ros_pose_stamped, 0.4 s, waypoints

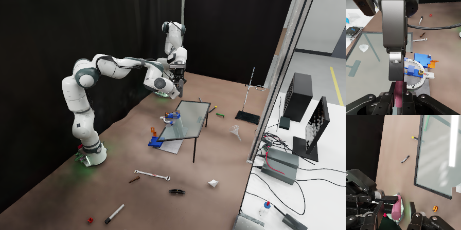R 342 61 378, -11 81 -58, 20 -55 -81, 45. L 331 93 374, 24 -72 -65, -97 -22 -12, 13. Camera 954 -1103 1122, -39 70 -60, 88 48 0
right_pose: {position: {x: 0.3417, y: 0.0609, z: 0.3779}, orientation: {x: -0.880, y: -0.116, z: 0.001, w: 0.461}}
right_gripper: {position: 0.0446}
left_pose: {position: {x: 0.3313, y: 0.0930, z: 0.3736}, orientation: {x: 0.695, y: -0.587, z: 0.356, w: 0.216}}
left_gripper: {position: 0.0129}

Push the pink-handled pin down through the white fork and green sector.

right_pose: {position: {x: 0.3405, y: 0.0577, z: 0.3776}, orientation: {x: -0.880, y: -0.116, z: 0.001, w: 0.460}}
right_gripper: {position: 0.0443}
left_pose: {position: {x: 0.3311, y: 0.0932, z: 0.3736}, orientation: {x: 0.694, y: -0.586, z: 0.357, w: 0.217}}
left_gripper: {position: 0.0000}
